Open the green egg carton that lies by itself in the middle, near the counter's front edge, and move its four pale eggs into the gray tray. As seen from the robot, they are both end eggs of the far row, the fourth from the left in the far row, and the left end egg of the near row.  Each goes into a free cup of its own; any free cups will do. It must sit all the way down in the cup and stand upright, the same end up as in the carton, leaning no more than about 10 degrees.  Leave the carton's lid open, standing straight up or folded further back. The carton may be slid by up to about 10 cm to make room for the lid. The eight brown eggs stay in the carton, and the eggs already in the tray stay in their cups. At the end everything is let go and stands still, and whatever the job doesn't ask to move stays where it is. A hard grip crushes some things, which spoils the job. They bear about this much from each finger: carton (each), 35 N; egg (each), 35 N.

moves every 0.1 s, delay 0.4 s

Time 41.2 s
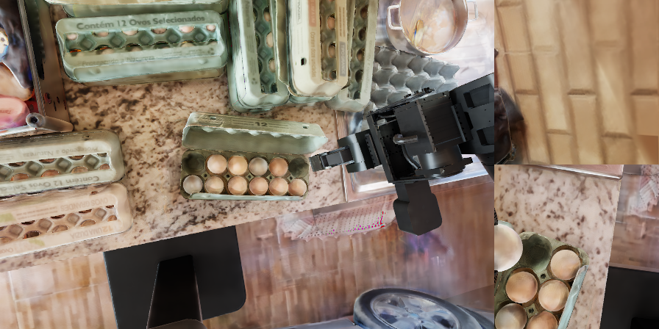C603 R574637246501599486404497473040e617562203 L393604283516525595598501483095e414633167

hold
R502500502499502501500e500500500
R509503509499510501500e500500500
R521506518500520500500e501499498
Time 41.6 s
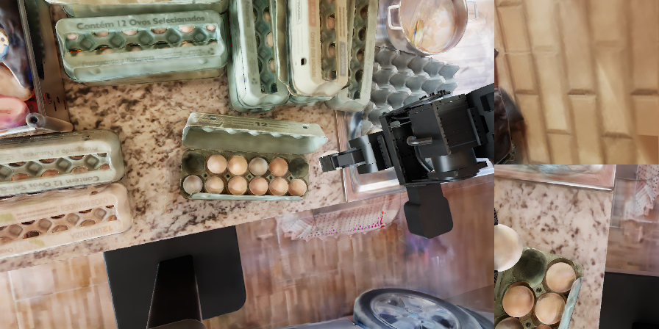C603 R577637245503599486403499475040e617560201 L393604283516525595598501483095e414633167

R535509525501528499500e501498496
R548510530501534498500e501498496
R559511531502537497500e501499496
R568510529503539497500e501498496
R575508524504538496500e501498495
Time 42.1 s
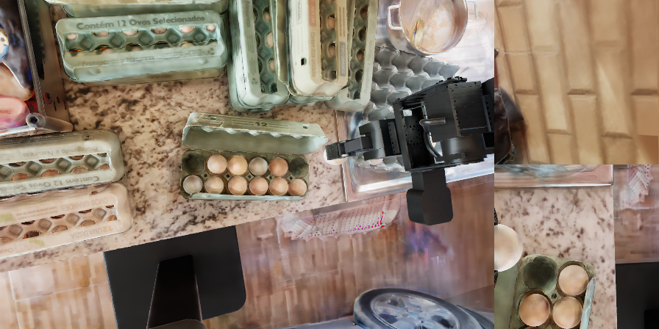C603 R582638251498599485400498495040e618560200 L393604283516525595598501483095e414633167

R577506518505535495500e501498495
R570503510505529495500e501498496
R557501504504522495500e501498496
R536501501502514497500e500499498
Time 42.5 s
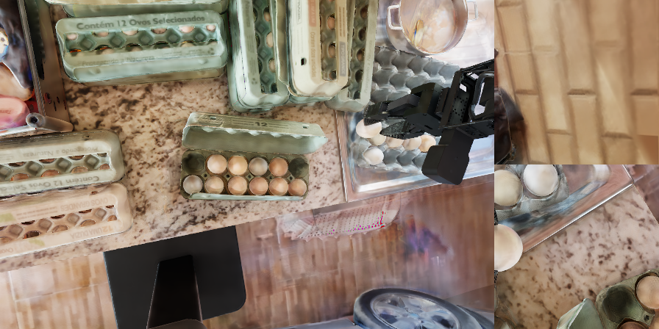C603 R606642264495600492412499547040e618559199 L393604283516525595598501483095e414633167

R514501499501506499500e500500500
R503501500
hold
hold
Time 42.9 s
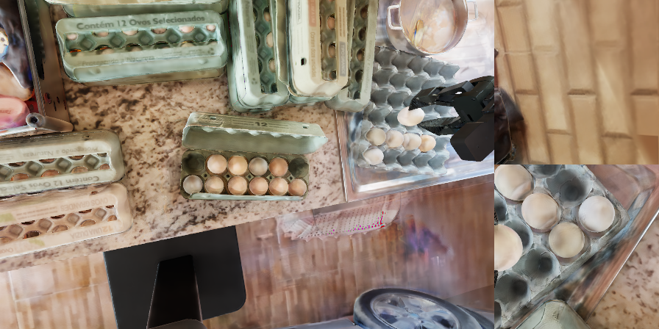C603 R631643270499600500435500576040e619559197 L393604283516525595598501483095e414633167

hold
R500506500
R500512500
R501515499
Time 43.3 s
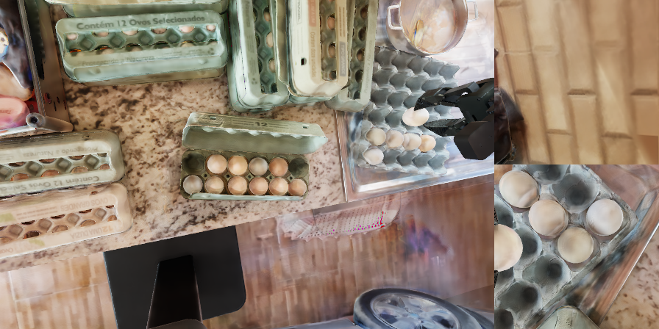C603 R633643270500600500438499579040e619558197 L393604283516525595598501483095e414633167

R501516499
R501515499
R500514499
R500512499
R500508499
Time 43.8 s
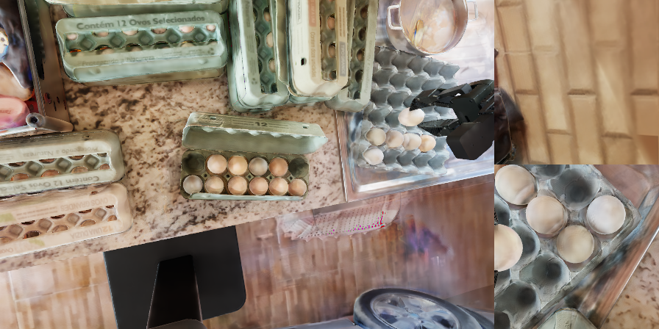C603 R633648270500600501438499578040e618559197 L393604283516525595598501483095e414633167

R501507499
R501508499
R500509499
R500509499
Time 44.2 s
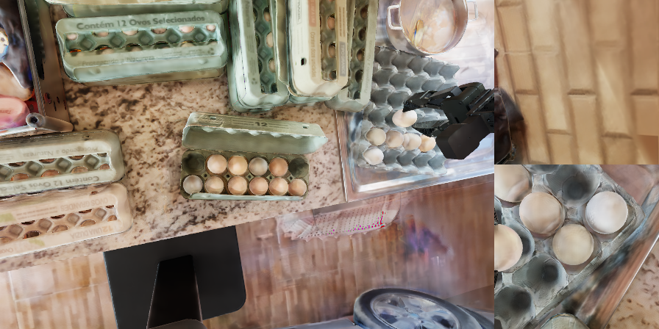C603 R633652270499600501438499578040e618560199 L393604283516525595598501483095e414633167

R501508499
R501507499
R500507499
R500507499
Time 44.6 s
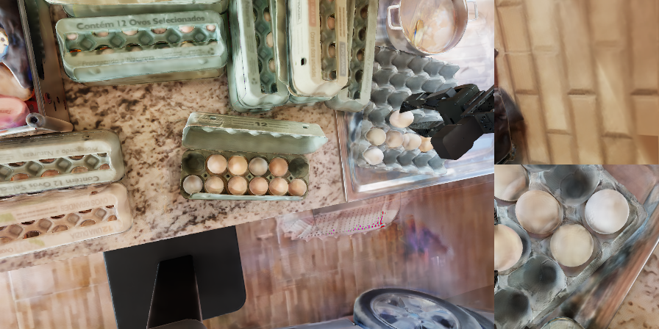C603 R633655270499600501438499578040e618561199 L393604283516525595598501483095e414633167

R501506499
R501505500
R500505500
R500506499
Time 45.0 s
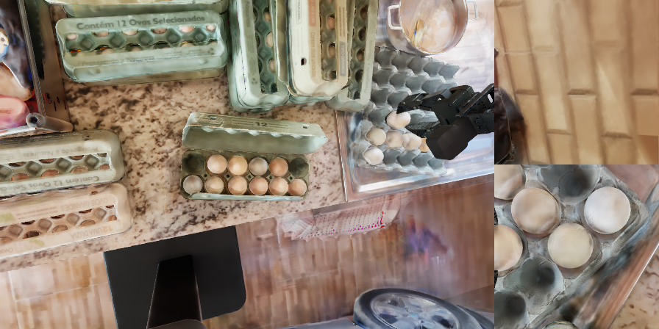C603 R633658270499600501438499578040e618562200 L393604283516525595598501483095e414633167

R500506499
R501506499
R500506500
R500506499
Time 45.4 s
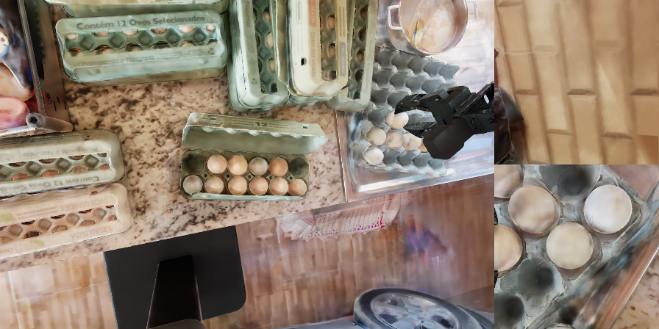C603 R633659270499600501438499578040e618563200 L393604283516525595598501483095e414633167

R500505500
R500505500
R500505499
R500504499
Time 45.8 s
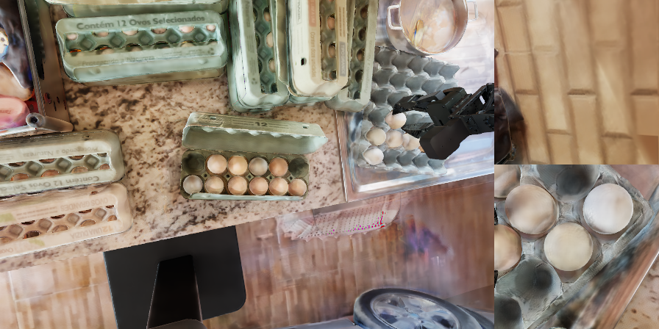C603 R634661270500600501438499578040e617563201 L393604283516525595598501483095e414633167

R500504499
R500504499
R500504499
R500504499
R500504499
R500504500
R500504500
R500504499
R500504499
R500504499
R500504499
R500502500499501499514
R500500500499501499507
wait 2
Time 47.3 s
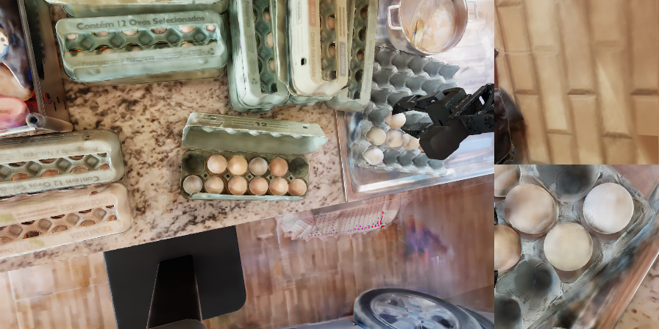C603 R634661270499600501438499579040e617563201 L393604283516525595598501483095e414633167

R499494500
R499488500
R500484501
R500484501
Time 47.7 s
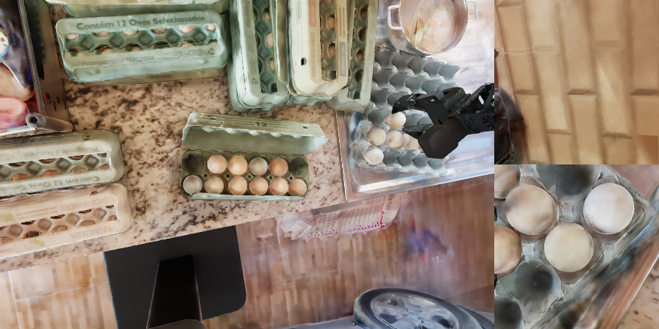C603 R634662269500600500439500579047e617563201 L393604283516525595598501483095e414633167

R499487501
R499493501
R500498501
hold
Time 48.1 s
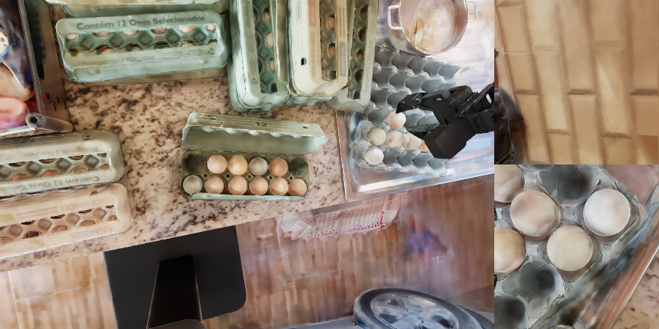C603 R634657269500600500439501579047e618562200 L393604283516525595598501483095e414633167

hold
hold
hold
R497499500e500500500
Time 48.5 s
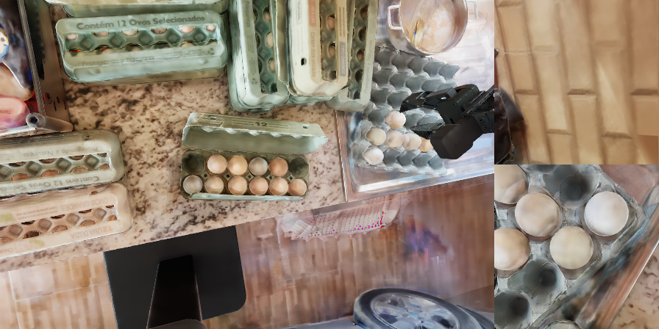C603 R634655269500600500439500579047e618561199 L393604283516525595598501483095e414633167

R491498499499497500500e501498497
R483496496499494500500e501496494
R475494493499493500500e502493490
R470493488497492499500e503492486
R463493484497490500500e503493485
R456492481498489501500e503494482
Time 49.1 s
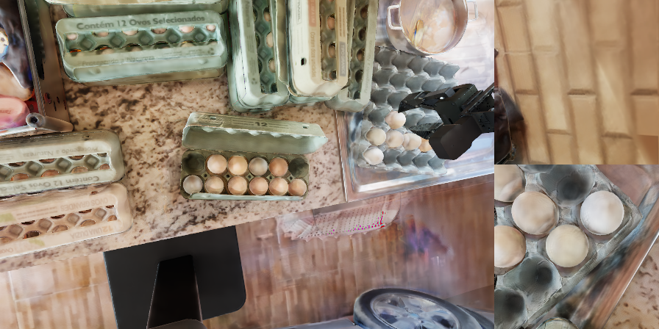C603 R631654269500600499437501577047e618560198 L393604283516525595598501483095e414633167

R454491476497489501500e503495479
R452491474498489501500e502496479
R452492472498490502500e502497479
R454493470498490502500e501499480
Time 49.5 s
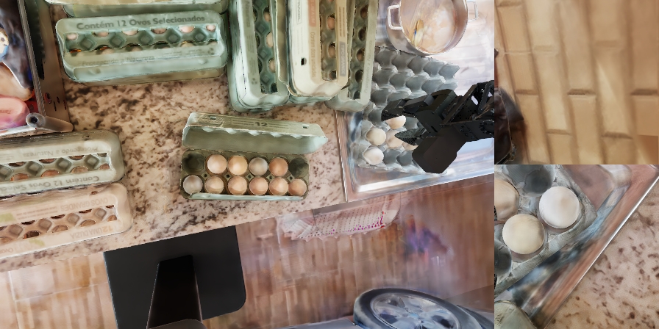C603 R618652263501600496427504569047e619558193 L393604283516525595598501483095e414633167

R458494472499491502500e500500482
R465494475499493502500e500501484
R474495480499495501500e500502488
R483497488499497501500e500501493
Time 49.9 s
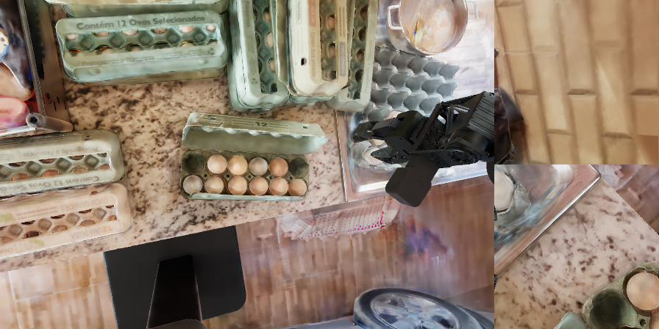C603 R599649251501600491418506556047e620556185 L393604283516525595598501483095e414633167

R493498495e500500497
R499500498
hold
hold
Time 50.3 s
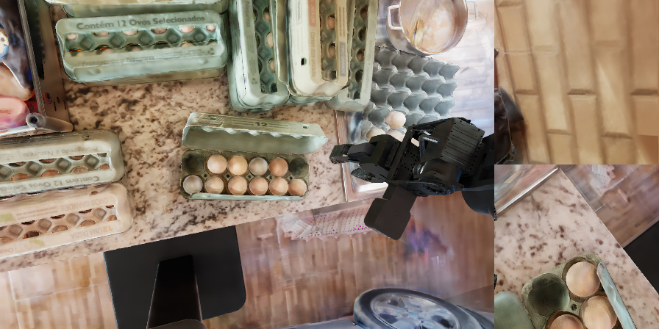C603 R587647242500599490413505548047e621557180 L393604283516525595598501483095e414633167

hold
R496501501e500501502
R485505506500497499500e500503512
R469510511500494499500e500506526
R454514514500491499500e498509538
R442516514501489499500e494511548
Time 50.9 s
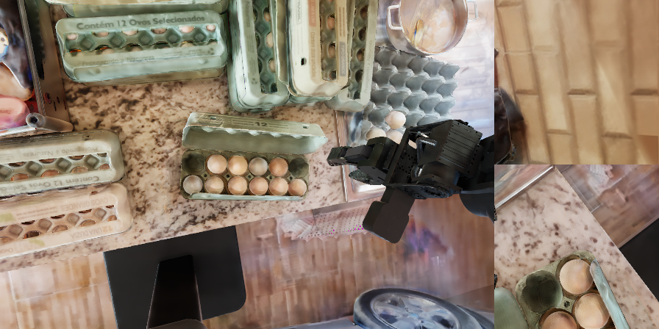C603 R586646241500599489412505548047e621557180 L393604283516525595598501483095e414633167

R431515511502487499500e490513555
R423515504502486500500e484515559
R419513496502485500500e477515562
R419509489502485501500e471514561
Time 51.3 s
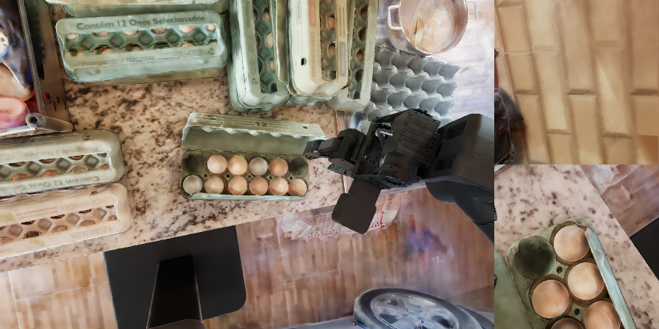C603 R572651246502600490409506542047e619559191 L393604283516525595598501483095e414633167

R422505482503486502500e467514556
R431503477503487502500e465513549
R440501472502487503500e465511542
R452499473501490503500e469509533
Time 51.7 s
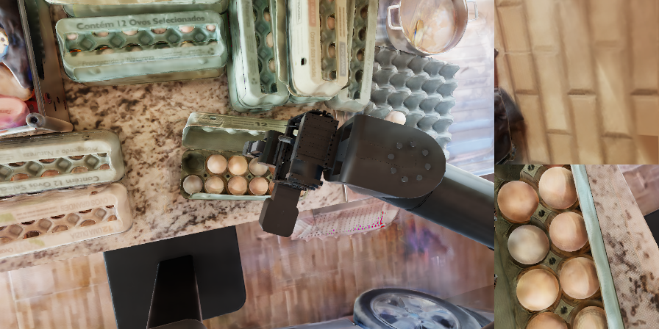C603 R542656246504600495404506526047e612565213 L393604283516525595598501483095e414633167

R465498479501493502500e475507524
R479498487501495501500e484505514
R491500493e493502506
R498501497
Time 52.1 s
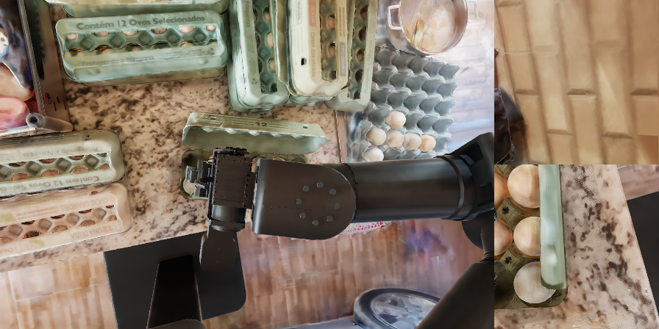C603 R516657237501600499401501511047e599570231 L393604283516525595598501483095e414633167

hold
hold
hold
hold
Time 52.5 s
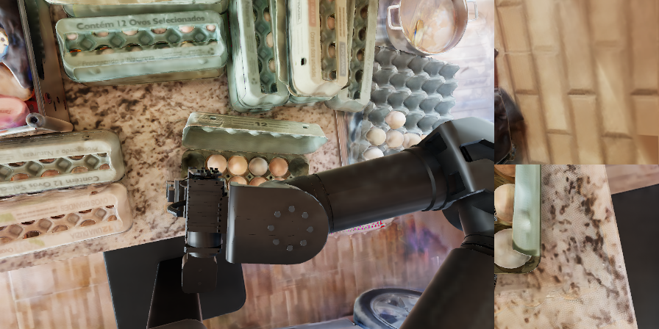C603 R509657232500600500400500505047e592571237 L393604283516525595598501483095e414633167

R499508500e499503500
R499523501e496509501
R501528500e496511501
R502516497e498507500
R501505498
R501502499
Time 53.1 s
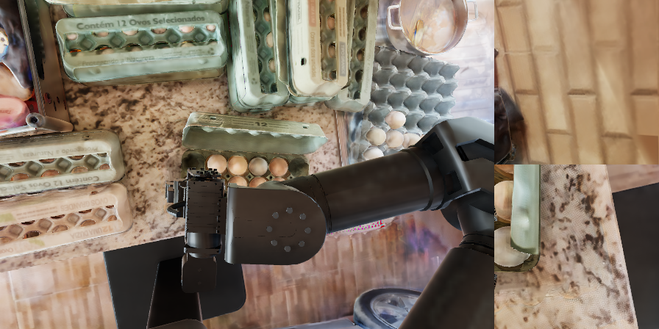C603 R508659233499600501400499505047e592572237 L393604283516525595598501483095e414633167

R502502500
R502501500
R502501500
R502501500
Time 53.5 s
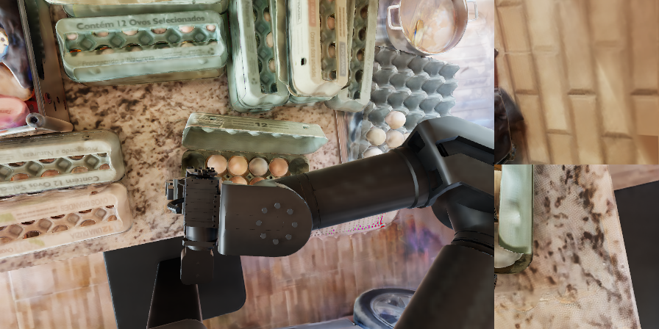C603 R508664232500600501400500505047e591574237 L393604283516525595598501483095e414633167

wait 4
R500500500499500500494
R500500500499500500494
R499500500500500500488
R499499500500500501488
R498499500500500501488
R497500500500499501488
R497500500500499501494
R498500500500500501494
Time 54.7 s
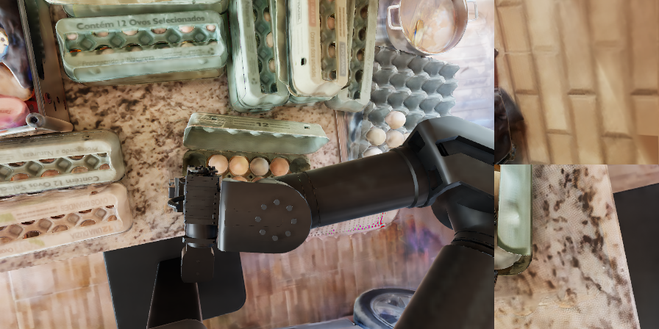C603 R509665232501600500400501505039e591574237 L393604283516525595598501483095e414633167

R498496501500500501494
R497492502500500500504
R497487503
R496484504
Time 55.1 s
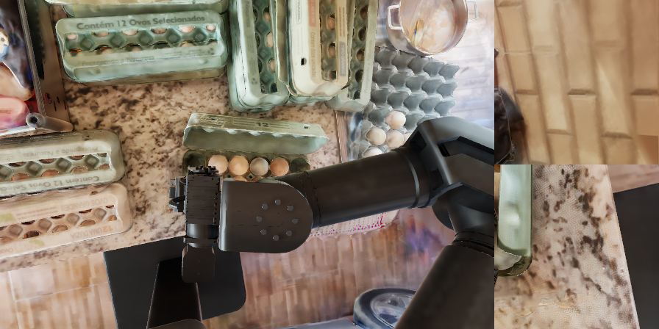C603 R509665232500600500400500505037e591574237 L393604283516525595598501483095e414633167

R497488504
R499488503
R500485500
R499483501
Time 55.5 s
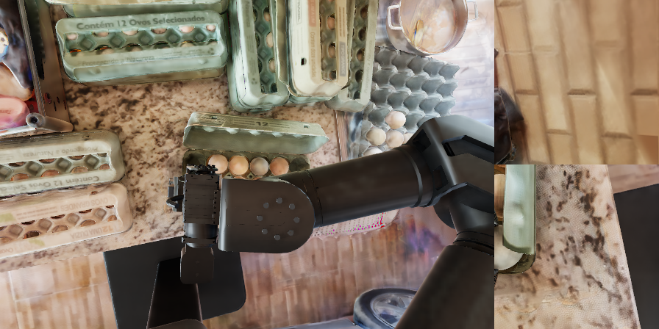C603 R509662233501600499400501506038e591573237 L393604283516525595598501483095e414633167

R498484501
R499485501
R499485501
R499484501
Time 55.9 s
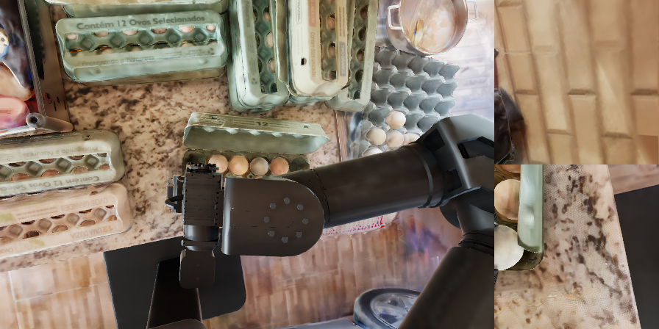C603 R509657233501600499400501505038e591571237 L393604283516525595598501483095e414633167

R499484501
R499483502
R499485502
R499491501
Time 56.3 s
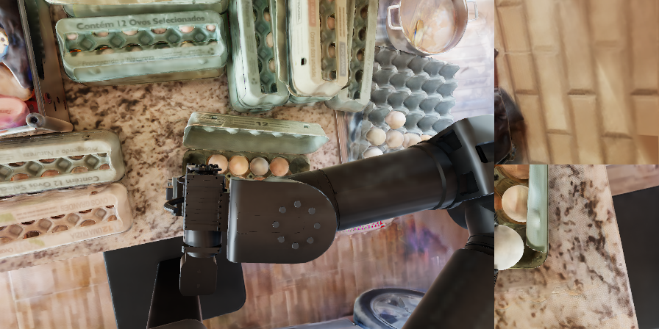C603 R509651233501600499400501505038e592569237 L393604283516525595598501483095e414633167

R499496500
hold
hold
hold
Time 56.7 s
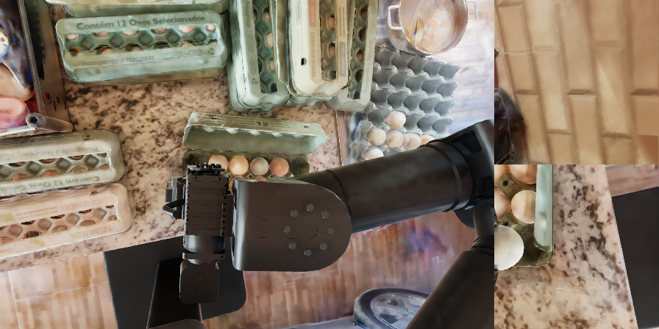C603 R508646234500600499400500505038e593566237 L393604283516525595598501483095e414633167

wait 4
R504500503e505499496
R517501511500503499500e514498487
R535502522499508498500e525495475
R553502528497511497500e534493462
R567499530497514497500e538492451
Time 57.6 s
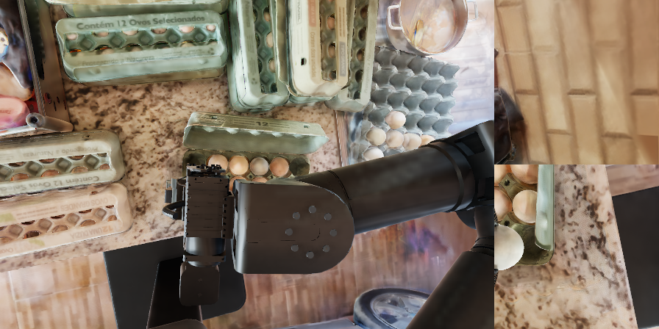C603 R508645234500600499400500505038e594566236 L393604283516525595598501483095e414633167

R578497526497516498500e537491442
R585495516497516499500e534490436
R585492508497516500500e527491434
R579490500498516501500e519492437
